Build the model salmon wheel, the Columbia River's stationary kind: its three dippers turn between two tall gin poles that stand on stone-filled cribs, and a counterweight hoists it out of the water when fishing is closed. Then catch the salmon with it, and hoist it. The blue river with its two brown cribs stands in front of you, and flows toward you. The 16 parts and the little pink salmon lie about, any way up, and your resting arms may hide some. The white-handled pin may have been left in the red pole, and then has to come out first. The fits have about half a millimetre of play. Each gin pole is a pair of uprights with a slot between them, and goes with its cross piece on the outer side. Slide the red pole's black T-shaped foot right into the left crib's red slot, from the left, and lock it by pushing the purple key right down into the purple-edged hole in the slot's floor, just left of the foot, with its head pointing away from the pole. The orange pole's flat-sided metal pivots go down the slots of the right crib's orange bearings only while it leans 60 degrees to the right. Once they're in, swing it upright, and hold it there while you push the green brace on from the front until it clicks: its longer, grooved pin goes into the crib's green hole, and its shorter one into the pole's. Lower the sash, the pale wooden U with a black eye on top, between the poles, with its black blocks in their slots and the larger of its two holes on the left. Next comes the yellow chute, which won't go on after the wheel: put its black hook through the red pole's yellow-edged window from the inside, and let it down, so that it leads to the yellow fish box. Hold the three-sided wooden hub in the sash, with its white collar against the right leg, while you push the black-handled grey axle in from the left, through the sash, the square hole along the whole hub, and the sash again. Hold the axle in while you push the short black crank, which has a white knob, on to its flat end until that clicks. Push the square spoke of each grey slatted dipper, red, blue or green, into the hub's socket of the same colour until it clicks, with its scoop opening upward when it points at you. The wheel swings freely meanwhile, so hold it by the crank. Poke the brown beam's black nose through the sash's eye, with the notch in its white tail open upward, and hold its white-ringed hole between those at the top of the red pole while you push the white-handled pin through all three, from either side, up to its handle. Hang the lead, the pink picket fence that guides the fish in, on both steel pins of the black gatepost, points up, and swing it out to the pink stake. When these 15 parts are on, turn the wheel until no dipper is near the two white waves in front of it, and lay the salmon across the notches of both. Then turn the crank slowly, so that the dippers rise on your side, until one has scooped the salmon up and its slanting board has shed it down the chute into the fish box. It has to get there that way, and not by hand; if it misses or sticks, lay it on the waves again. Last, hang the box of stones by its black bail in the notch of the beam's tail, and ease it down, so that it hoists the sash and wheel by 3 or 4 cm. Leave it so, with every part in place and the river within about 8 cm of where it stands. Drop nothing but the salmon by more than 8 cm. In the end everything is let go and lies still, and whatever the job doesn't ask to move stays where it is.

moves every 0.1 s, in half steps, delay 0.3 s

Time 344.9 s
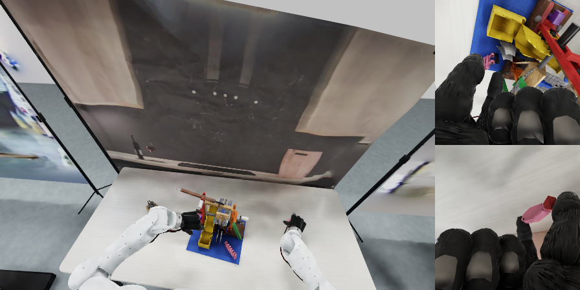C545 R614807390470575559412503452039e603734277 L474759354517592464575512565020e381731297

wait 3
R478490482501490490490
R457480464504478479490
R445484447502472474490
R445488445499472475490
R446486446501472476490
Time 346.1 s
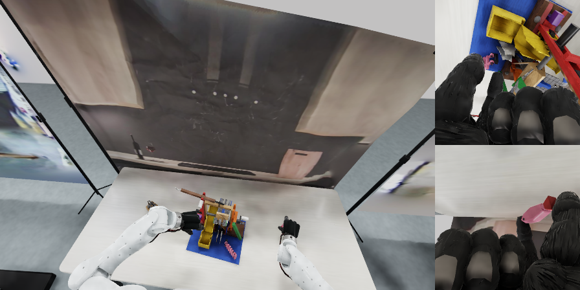C545 R601800380475579556430525433039e609727269 L474759354517592464575512566020e381731297

R448492456501472476490
R448492462502472474490
R448496464501474476490
R448498470501474476490
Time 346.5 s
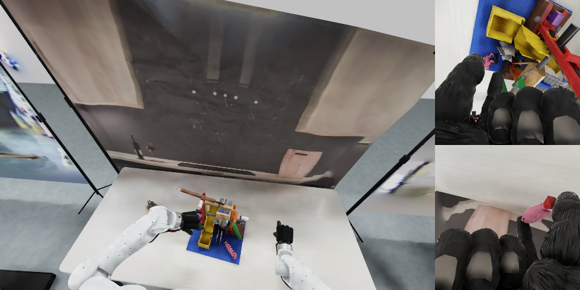C545 R590797372478581554450538422039e612721266 L474759354517592464575512566020e381731297

R449496476501472476490
R450498477501472476490
R450500480502472477490
R449502481502474477490
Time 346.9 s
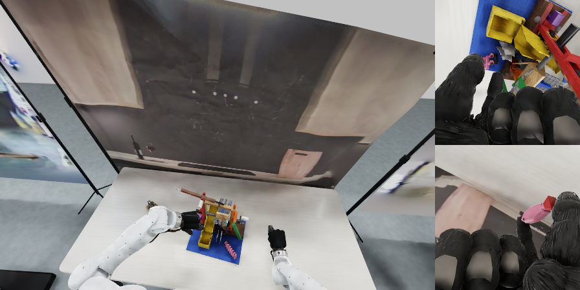C545 R579795366483584552475547415039e613719265 L474759354517592464575512566020e381731297

R449502484501474476490
R446500484502472477490
R445500486502472477490
R446502484501472476490
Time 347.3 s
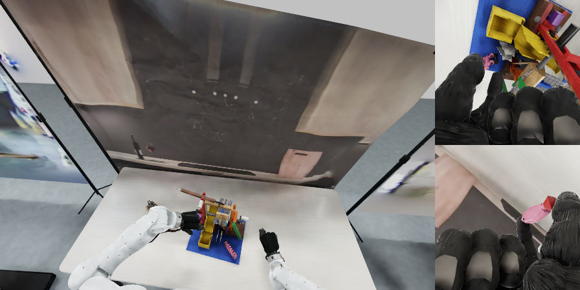C545 R569795362488585550501551414039e613718266 L474759354517592464575512566020e381731297

R443502484502472477490
R442502486502474477490e497510500
R440502484501474476490
R440500484500474477490
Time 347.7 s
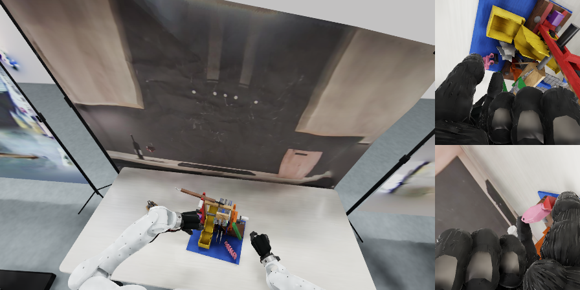C545 R558795359493586550528550418039e613718267 L474759354517592464575512566020e381731297

R440500484500472477490
R439498489502472477490
R439498491502474477490
R438498496502474477490
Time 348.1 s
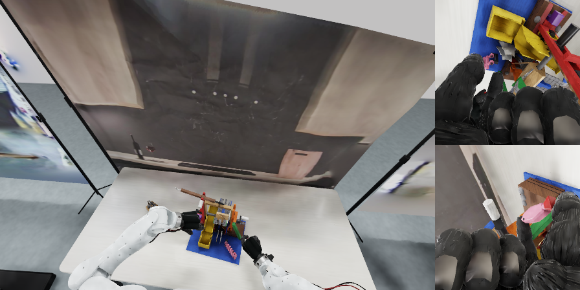C545 R546795357499586550552543427039e612719268 L474759354517592464575512566020e381731297

R436498497501474476490
R435498504502474474490
R434496509504472476490
R432494516504474476490
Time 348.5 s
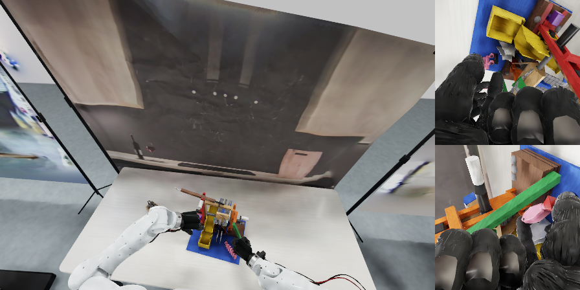C545 R534795355505585552573533440039e611722271 L474759354517592464575512566020e381731297

R434494520502474474490
R434494523502476477490
R445494522504480482490
R457498517503484486490
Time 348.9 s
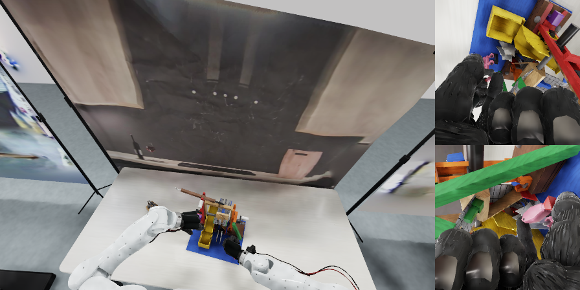C545 R522796357511583555588518455039e608726277 L474759354517592464575512566020e381731297

R476498510501492493490
R479500508501492493490
R480502506501492490490
R478500506500492492490
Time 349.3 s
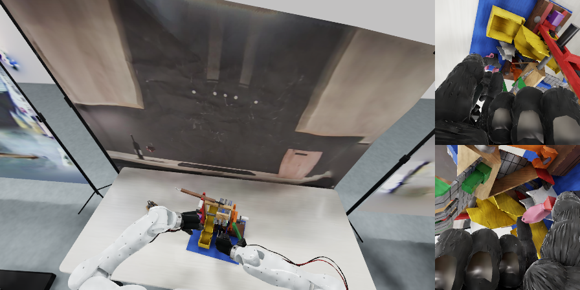C545 R512795361514581558594507467039e603730285 L474759354517592464575512566020e381731297

R482500507501494493490
R485500507500494494490
R485500505500494494490
R486500503500494494490
